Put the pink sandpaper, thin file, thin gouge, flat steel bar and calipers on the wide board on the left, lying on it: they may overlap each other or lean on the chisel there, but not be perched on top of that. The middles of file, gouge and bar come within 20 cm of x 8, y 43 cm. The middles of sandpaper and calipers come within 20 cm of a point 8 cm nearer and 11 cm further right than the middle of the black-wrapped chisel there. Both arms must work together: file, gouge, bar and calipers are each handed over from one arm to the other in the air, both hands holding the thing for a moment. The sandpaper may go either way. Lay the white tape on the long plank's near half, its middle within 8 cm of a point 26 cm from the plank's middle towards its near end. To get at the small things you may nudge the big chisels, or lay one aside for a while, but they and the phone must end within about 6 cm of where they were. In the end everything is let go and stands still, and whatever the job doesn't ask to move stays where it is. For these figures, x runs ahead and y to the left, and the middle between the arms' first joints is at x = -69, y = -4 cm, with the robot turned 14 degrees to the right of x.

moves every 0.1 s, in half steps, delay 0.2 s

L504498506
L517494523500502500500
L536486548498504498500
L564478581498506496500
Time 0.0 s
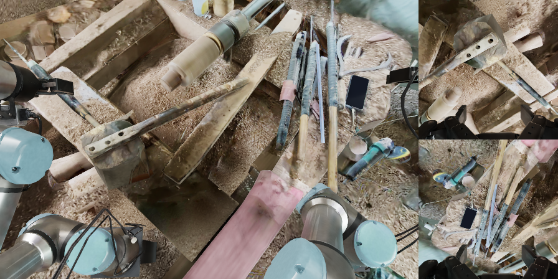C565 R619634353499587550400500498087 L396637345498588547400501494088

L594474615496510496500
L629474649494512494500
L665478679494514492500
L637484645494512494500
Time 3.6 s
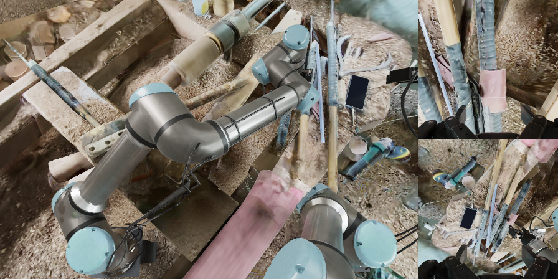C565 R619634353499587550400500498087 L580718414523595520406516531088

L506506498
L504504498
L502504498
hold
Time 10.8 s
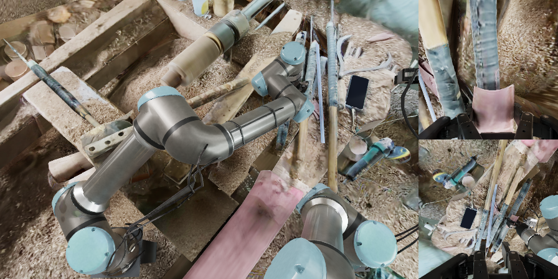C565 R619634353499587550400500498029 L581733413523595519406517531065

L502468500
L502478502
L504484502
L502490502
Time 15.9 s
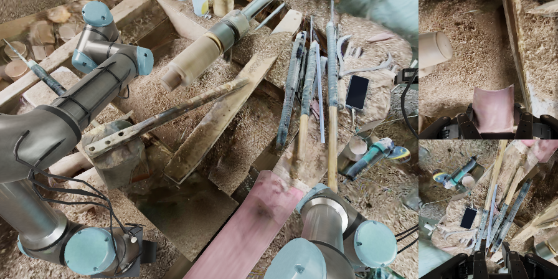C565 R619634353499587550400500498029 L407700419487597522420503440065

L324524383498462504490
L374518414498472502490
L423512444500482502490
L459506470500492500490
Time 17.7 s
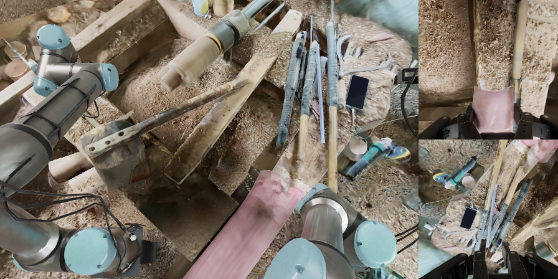C565 R619634353499587550400500498029 L371705398480597516437500422065

L502720498
L501696490
L501640488
L501586490
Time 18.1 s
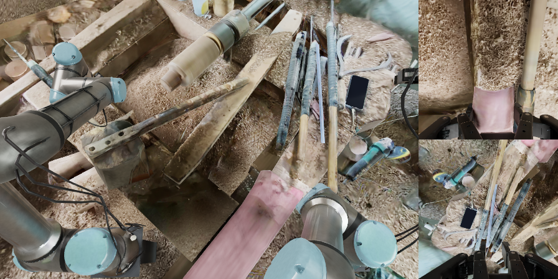C565 R619634353499587550400500498029 L371722400480597516437500422065

L500544494
L500520498
L500508500
hold
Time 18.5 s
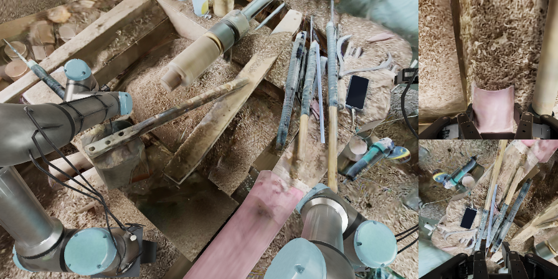C565 R619634353499587550400500498029 L371739398480597516437500422065

L500496502
L500492502
L500492502
L500492502
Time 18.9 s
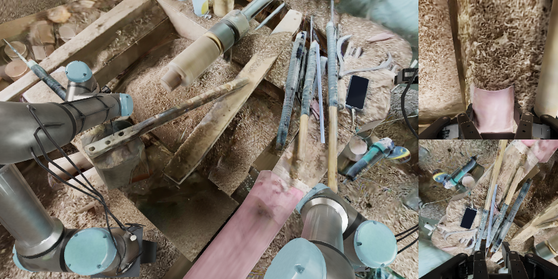C565 R619634353499587550400500498029 L371740398480597516437500422065

L500492502
L500492502
L500492502
L502492502
L500492502
L500494500
L500496500500500500514
L500498500500500500510
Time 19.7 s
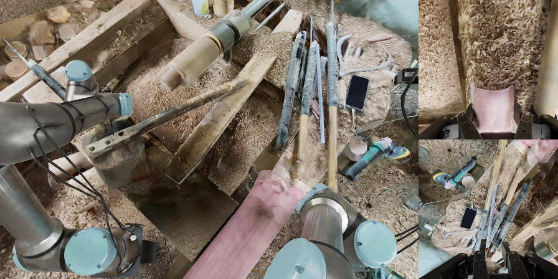C565 R619634353499587550400500498029 L371740398480597516437500422065

L500498500500500500510
L500500500500500500510
L500500500500500500506
L500500500
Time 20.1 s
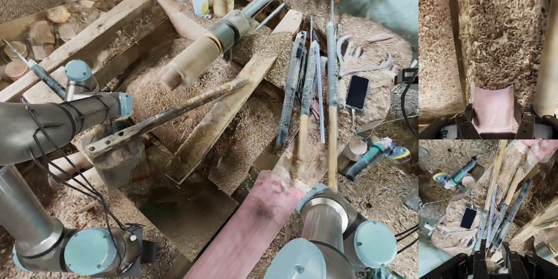C565 R619634353499587550400500498029 L371740398480597516437500422072

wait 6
L500488500
L500476500
L500464500
L500458500
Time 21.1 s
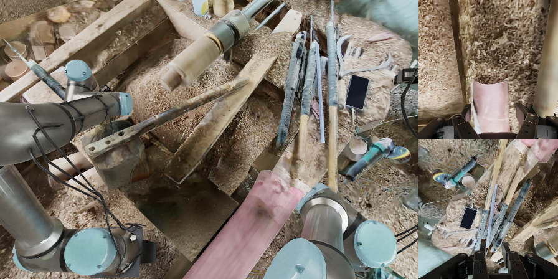C565 R619634353499587550400500498029 L371739398480597516437500422075

L500454500
L500454500
L500452500
L500452500
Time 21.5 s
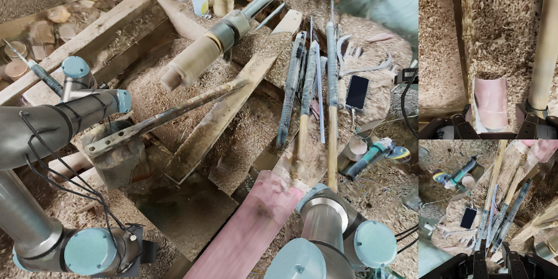C565 R619634353499587550400500498029 L371735398480597516437500422075

L500450500
L500456500
L500456500
L500454500
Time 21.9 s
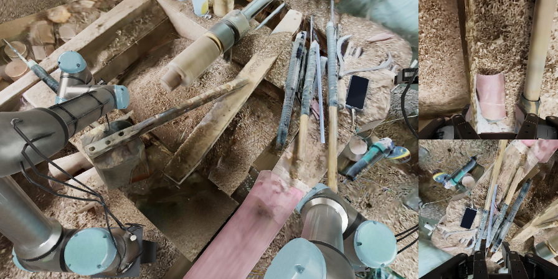C565 R619634353499587550400500498029 L371729398480597516437500422075

L500456500
L500466500
L500478500
L500488500
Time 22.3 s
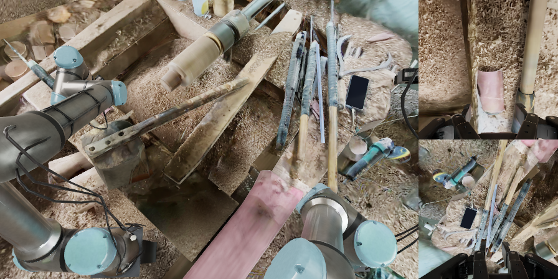C565 R619634353499587550400500498029 L371724398480597516437500422075

L500494500
hold
hold
hold
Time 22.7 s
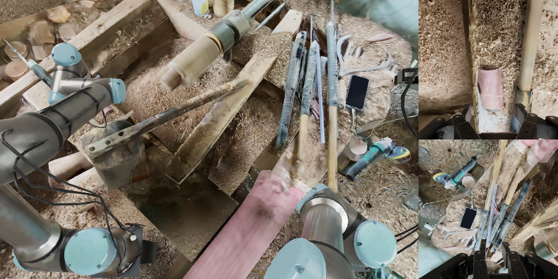C565 R619634353499587550400500498029 L371721398480597516437500422075

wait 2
R502500502
R511500511498506504500
R523500525496512508500
R540500542491520514500
R557502561489528517500
R572508582485536521500
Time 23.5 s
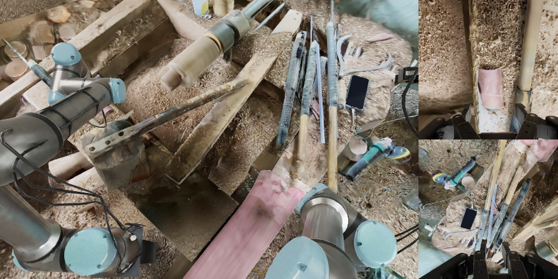C565 R620634354499587549400499500029 L371721398480597516437500422075

R587516603481544525500
R600528621479552527500
R609544642477558529500
R616564658475564529500
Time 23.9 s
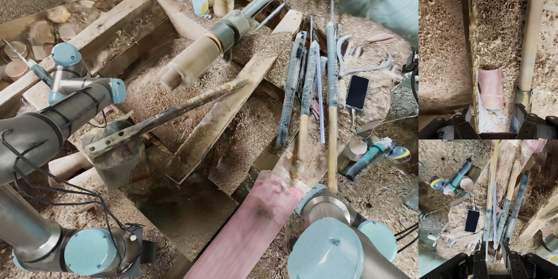C565 R628634363498590544402491515029 L371721398480597516437500422075

R617588672471568529500
R617612684469572528500
R614636694469576526500
R584612650475558519500
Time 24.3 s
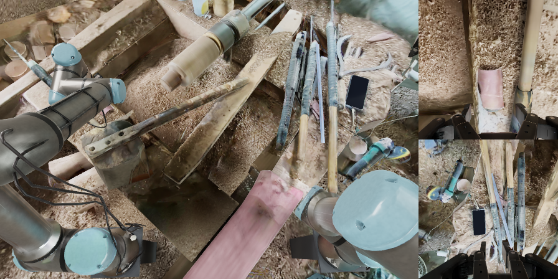C565 R642641380497594535410482541029 L371721398480597516437500422075

R578630654475560515500
R572650654475560513500
R570678666473566513500
R553648631480552509500
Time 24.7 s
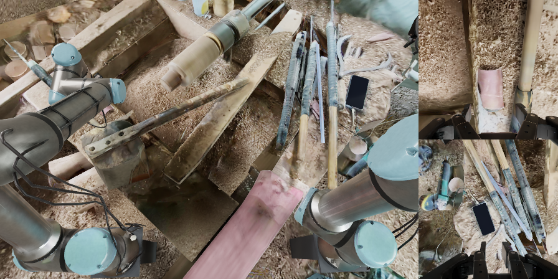C565 R653656401496597525427481565029 L371721398480597516437500422075

R547666631478554507500
R540678628478554505500
R535698630476558505500
R530712626476558503500
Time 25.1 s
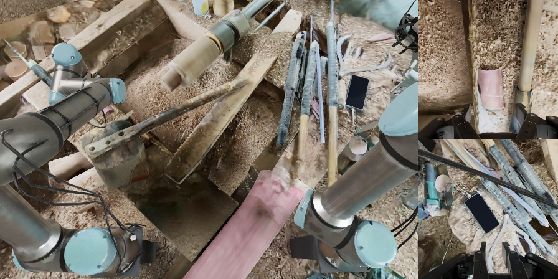C565 R661675418497599516446485583029 L371721398480597516437500422075

R522712615478556501500
R515700599480550499500
R508678583484542497500
R503646564486534497500
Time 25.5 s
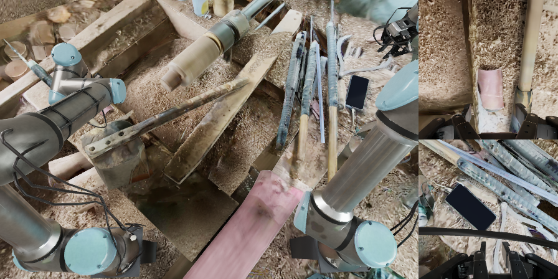C565 R665698433498600507467493594029 L371721398480597516437500422075

R500608544490524497500
R499570528494516498500
R499542516496510500500
R500522508
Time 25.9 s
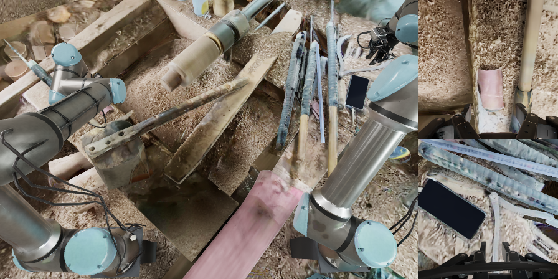C565 R665717441500600501482499598029 L371721398480597516437500422075

R500512504
R500506502
hold
hold
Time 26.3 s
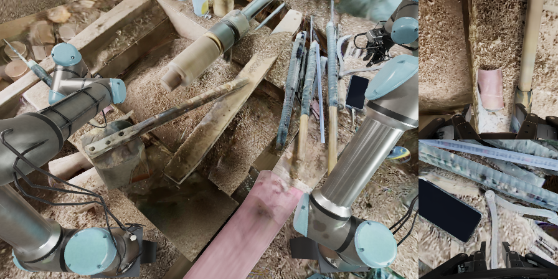C565 R665720442500600500485500599029 L371721398480597516437500422075

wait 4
L506498502
L518492507500508500500
L537480512498520500500
L563468519496534500500
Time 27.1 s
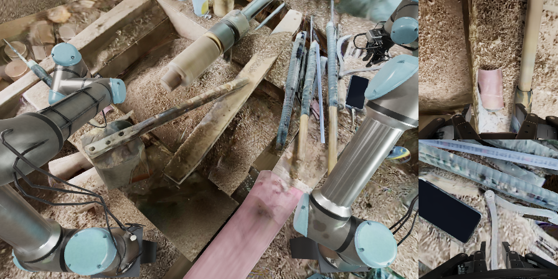C565 R665721443500600499485501599029 L371721398480597516437500422075

L591452525494550498500
L617438528492564498500
L643422529492576498500
L665410526490588495500
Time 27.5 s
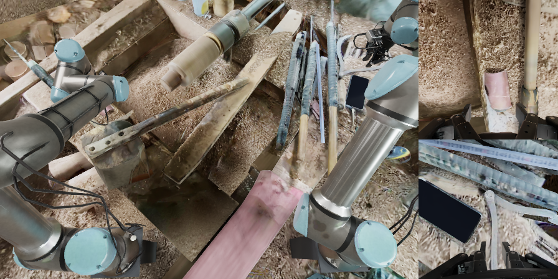C565 R665721443500600499485501599029 L376719400482597517430500428075

L683396519492600496500
L700386510492608496500
L712376499494616496500
L721368485494622496500
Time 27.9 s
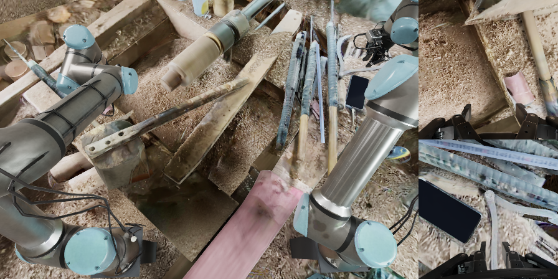C565 R665721443499600499485501599029 L396708404490598519409499460075

L726362471496626496500
L672392473498598496500
L670390461500598496500
L671386449500600496500
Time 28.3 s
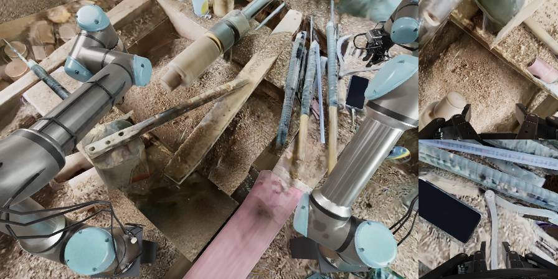C565 R665721443499600499485501599029 L422692403501598518400500508075

L680376433502608496500
L686368419504614494500
L681366409506616494500
L669370400506612492500
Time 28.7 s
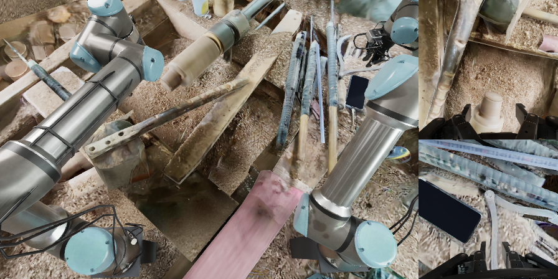C565 R665721443500600499485501599029 L443678398510598516412502548075

L653376398506606492500
L635386401506596492500
L615400406506584492500
L594414417506572492500
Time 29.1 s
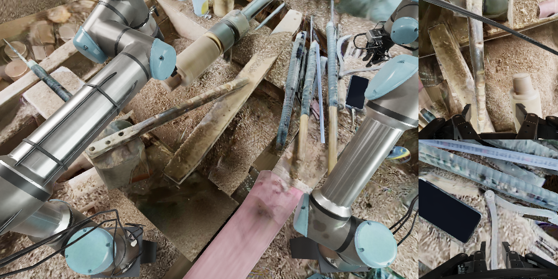C565 R665721443500600499485501599029 L463663387520597511443502582075

L574432430506558494500
L551450448504542496500
L532470466502526498500
L519482479500516498500
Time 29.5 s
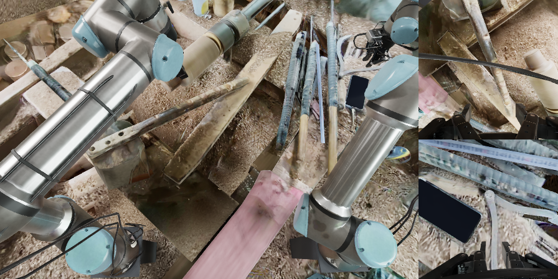C565 R665721443500600499485501599029 L475653378525597507469501595075

L509492488500508500500
L504496494
L502498496
hold
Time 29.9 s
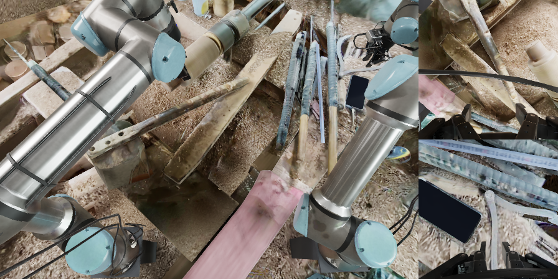C565 R665721443500600499485501599029 L478649374527596505480500598075

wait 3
R500518502500498500500
R498554506500496500500
R498572508500494500500
R498570506
R498552504
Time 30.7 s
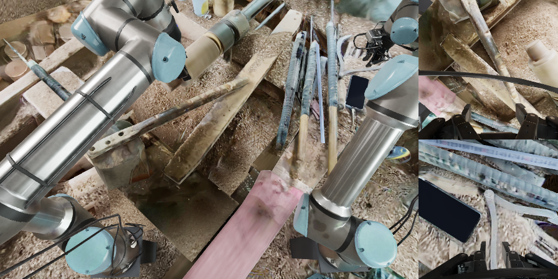C565 R665722443500600500484500599029 L479649374527596505481500598075

R498532502
R498520500
R498512500
R498508500
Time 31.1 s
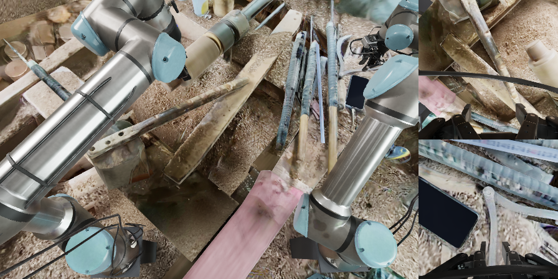C565 R665728444500600500483500598029 L479649374527596505481500598075

R498506500
hold
hold
hold
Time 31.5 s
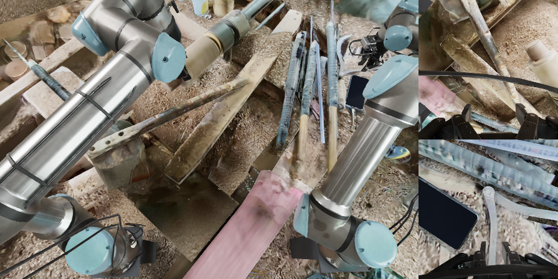C565 R665729444500600499482500598029 L479649374527596505481500598075

hold
R500504500
R500506500
R500508500
R500508500
R500508498
R500508498
R500508498
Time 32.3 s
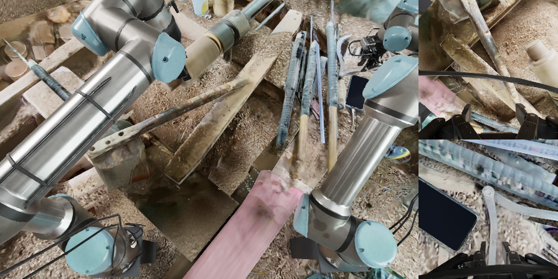C565 R665730444500600499482501598029 L479649374527596505481500598075

R500506500
R500504500
hold
hold
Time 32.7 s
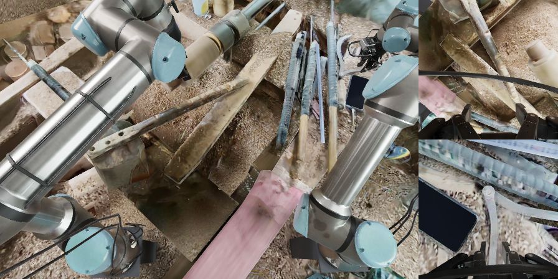C565 R665731444500600499482501598029 L479649374527596505481500598075

hold
hold
R500502500
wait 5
R500502500
R500504500
hold
hold
hold
hold
